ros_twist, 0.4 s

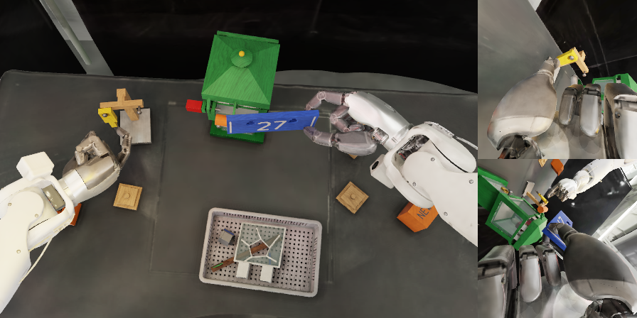R 524 -100 253, 0 88 -48, -100 1 0, 8, tips -43 -85 194, -41 -100 193, -25 -77 96, -5 -80 91, 13 -87 82. L 549 286 132, 97 7 -24, 10 -99 11, 44, tips -49 69 197, -47 122 198, -25 77 98, -4 79 93, 14 85 83. Camera 237 13 950, 30 0 -95, 1 -100 0

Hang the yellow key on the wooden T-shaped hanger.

right_twist: {linear: {x: 0.000, y: 0.000, z: 0.000}, angular: {x: 0.00, y: 0.00, z: 0.00}}
right_gripper: {position: 0.000}
right_thumb: {thumb_x: 0.000, thumb_y: 0.000, thumb_z: 0.000}
right_index: {index_x: 0.000, index_y: 0.000, index_z: 0.000}
right_middle: {middle_x: 0.000, middle_y: 0.000, middle_z: 0.000}
right_ring: {ring_x: 0.000, ring_y: 0.000, ring_z: 0.000}
right_little: {little_x: 0.000, little_y: 0.000, little_z: 0.000}
left_twist: {linear: {x: -0.003, y: 0.000, z: 0.006}, angular: {x: 0.00, y: 0.00, z: 0.00}}
left_gripper: {position: 0.047}
left_thumb: {thumb_x: 0.000, thumb_y: 0.000, thumb_z: 0.000}
left_index: {index_x: 0.000, index_y: 0.000, index_z: 0.000}
left_middle: {middle_x: 0.000, middle_y: 0.000, middle_z: 0.000}
left_ring: {ring_x: 0.000, ring_y: 0.000, ring_z: 0.000}
left_little: {little_x: 0.000, little_y: 0.000, little_z: 0.000}
